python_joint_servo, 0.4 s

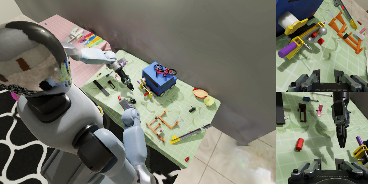R joints -56 58 -15 117 -13 -39 -22, 389 52 112, 52 57 -64, 86 -34 39, 26. L joints 1 -49 62 -53 -66 14 65, 490 114 67, -8 -84 -53, -79 -27 55, 27. Camera -15 -393 1122, 41 36 -84, 67 -75 0
right.servo_j([-0.977, 1.016, -0.266, 2.042, -0.227, -0.673, -0.380])
right.gripper.move(0.026)
left.servo_j([0.021, -0.858, 1.076, -0.922, -1.144, 0.237, 1.140])
left.gripper.move(0.027)

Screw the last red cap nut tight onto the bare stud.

right.servo_j([-1.018, 1.123, -0.227, 1.947, -0.158, -0.698, -0.411])
